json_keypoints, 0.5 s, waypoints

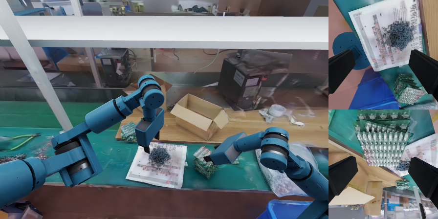R 463 -214 152, 39 35 -85, -67 75 0, 72. L 485 51 197, 0 0 -100, 88 -47 0, 72. Base. Camera 61 0 746, 77 0 -64, -1 -100 0
{"right": {"points": [416.7, -255.3, 254.6, 494.0, -248.0, 152.2, 432.6, -179.5, 152.1]}, "left": {"points": [484.9, 50.6, 316.5, 526.0, 29.0, 196.7, 444.8, 72.3, 196.4]}, "base": [0.0, 0.0, 0.000]}

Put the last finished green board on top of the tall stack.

{"right": {"points": [418.2, -254.8, 286.6, 496.4, -246.8, 184.9, 434.8, -178.4, 184.6]}, "left": {"points": [485.0, 50.5, 316.6, 526.0, 29.0, 196.7, 444.9, 72.3, 196.4]}}
